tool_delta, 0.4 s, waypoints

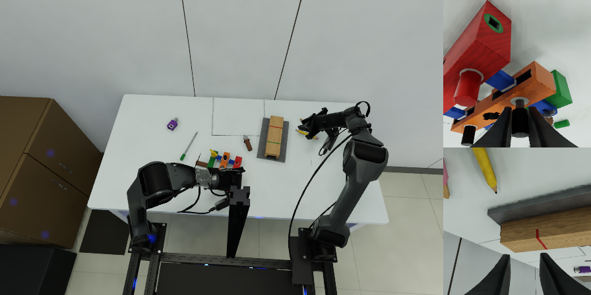R 340 909 624, -54 75 38, -55 2 -83, 25. L -16 939 400, -22 87 45, -90 0 -44, 14. Camera 1016, -1 87 49, 100 1 0

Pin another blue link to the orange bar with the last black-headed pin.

R500500500500500500501 L502500504500500500498
